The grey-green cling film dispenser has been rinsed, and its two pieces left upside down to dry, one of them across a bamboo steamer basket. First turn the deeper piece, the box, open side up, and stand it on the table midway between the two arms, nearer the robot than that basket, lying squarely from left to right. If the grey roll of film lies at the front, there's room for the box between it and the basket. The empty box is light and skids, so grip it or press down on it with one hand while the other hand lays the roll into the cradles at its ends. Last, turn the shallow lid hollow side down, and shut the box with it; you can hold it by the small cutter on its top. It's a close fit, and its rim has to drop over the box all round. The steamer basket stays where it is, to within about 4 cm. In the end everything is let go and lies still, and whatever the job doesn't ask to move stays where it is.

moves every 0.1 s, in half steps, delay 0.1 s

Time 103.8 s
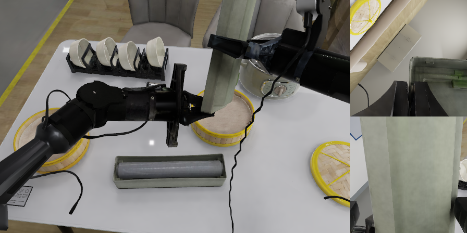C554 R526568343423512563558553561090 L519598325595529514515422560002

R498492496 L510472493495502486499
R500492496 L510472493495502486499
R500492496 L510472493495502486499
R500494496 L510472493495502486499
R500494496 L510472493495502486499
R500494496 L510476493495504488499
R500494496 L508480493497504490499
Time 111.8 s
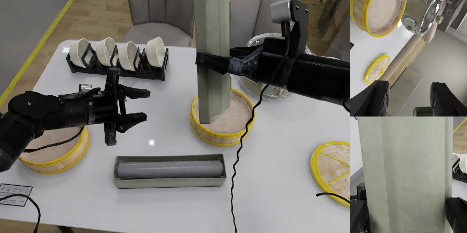C554 R519573338419523554558543569073 L482610335578546542517420557037

R491532493506492476490 L422560535501474520500
R494532494506492476490 L420562529499476520540
R495536492506490476490 L414566526500474524540
R493542490508488471490 L401574523498472528538
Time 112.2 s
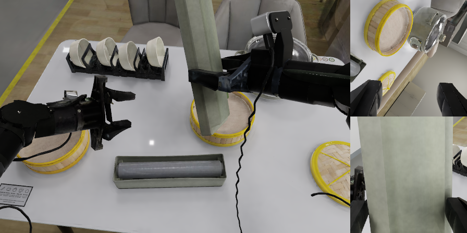C554 R516578336418532548558535574073 L472616336570552549519420558070

R498530494508492477490 L419564521497476522520
R498534496506492476490 L419564517497478522508
R498540496506490474490 L411568512498478524500
R496548494508488469490 L400576507498476528500
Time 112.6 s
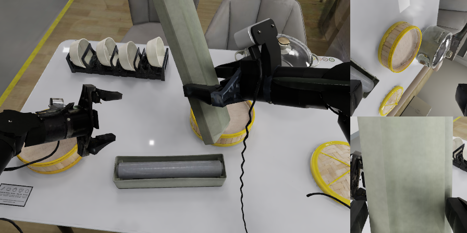C554 R513583334419541543555527579073 L463623335562558553522422559089

R500534498508492477490 L418564510498480524500
R502534498507492478490 L420566503496482526500
R502540498506490474490 L414570496494482528500
R500548496508488469490 L403578488494480532500
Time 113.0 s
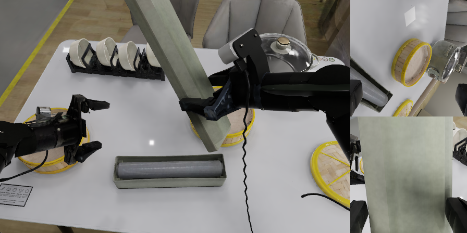C554 R511589332422549538552519583073 L454629333553564556527425560089

R504536500506492476490 L418566496494482526500
R504538500508490473490 L419564489494486530500
R504548500508488469490 L413566482492490535500
R504548500508488469490 L416566478492492535500
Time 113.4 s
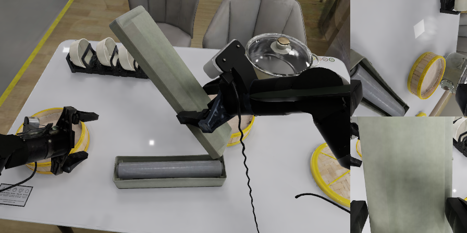C554 R509595330426559532547511587073 L445636329543571556534430562089

R504558500510484465490 L427548481492498535500
R506568500509482461490 L441530484494502534500
R506578500511478455490 L453512493498500524500
R508584499511478453490 L460494503501496516500
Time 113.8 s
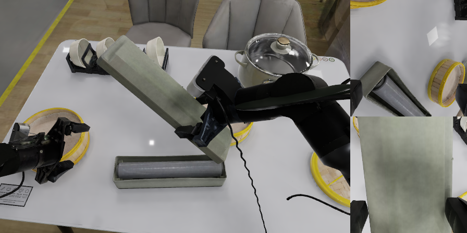C554 R506605329434571526538502593073 L439638325535576554546436561089

R512584501511476451490 L465488510502492506500
R514584501511476451490 L465486512502490504500
R514582501511476451490 L465498514502488504500
R516584501513476451490 L467506516500488504500
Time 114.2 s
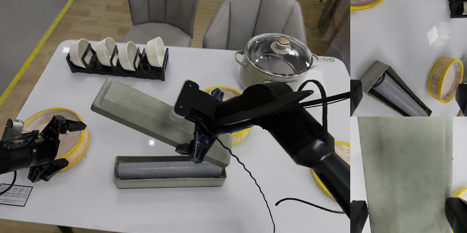C554 R504619327448584519523492597073 L439633324536575556547434558089

R516584503513476449490 L467514516498488504500
R518580505515478451490 L467516518498488504500
R519554509514484463490 L469518518498488504500
R519544511516488471490 L469518518498488504500
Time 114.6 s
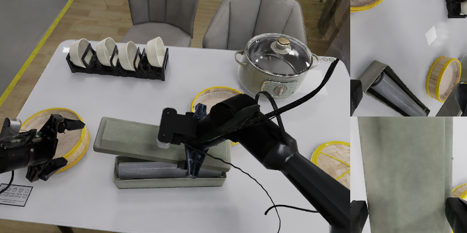C554 R502633325466593514507488599073 L439632324536575556547434558089

R517536511516490475490 L469520518498488504500
R519536513516490475490 L467520518498488504500
R519530513514492477490 L467518518498488504500
R521524515515494481490 L469520516498488504500
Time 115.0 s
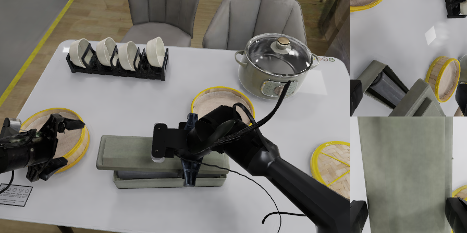C554 R501640323473595514500485599073 L439632324537574556546433558089

R521518517513496485490 L469520516498488506500
R521514517513498487490 L469520516498488506500
R521512517513498489490 L467522518496488506500
R521512517513498489490 L467522518496488506500
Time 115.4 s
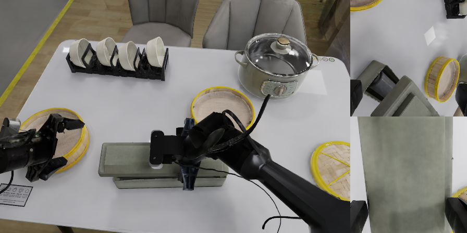C554 R500643323476596515498484599073 L439631324536574557546433558089

R523506516511498489490 L467522518496488506500
R523504516511498489490 L467524518496488506500
R523502516511498491490 L467524518496488506500
R523500516511498491490 L467524516496488506500
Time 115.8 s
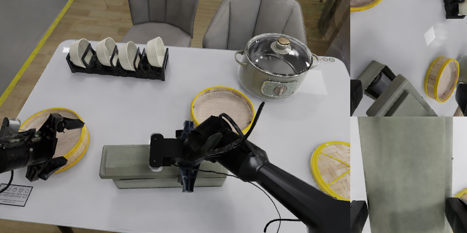C554 R500645323476596515498484599073 L439631324536574557546433558089

R523496516511498491490 L467524516496488506500
R523494518511498491490 L467524516496488506500
R521494519511498491490 L467524518496488506500
R523494516511498491490 L467524516496488506500
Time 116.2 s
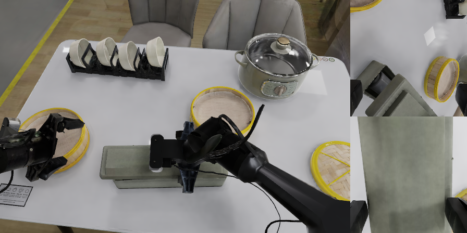C554 R500646323476596515498484599073 L438631324536574557546433558089

R523494516511498491490 L471522516496490504500
R523494516511498491490 L473522516496490504500
R523492516511498491490 L473522516496490504500
R523492516511498491490 L473522514496490504500
R519492515509500491490 L473522514496490504500
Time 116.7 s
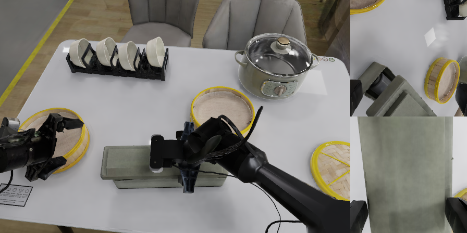C554 R501646323477596516497483598073 L438631324536574557546433558089

R517490513510500493490 L475522514496490504500
R517490513510500493490 L475522514496490504500
R517490513508498493490 L473522516496490504500
R517490513508498493490 L473522516496490504500
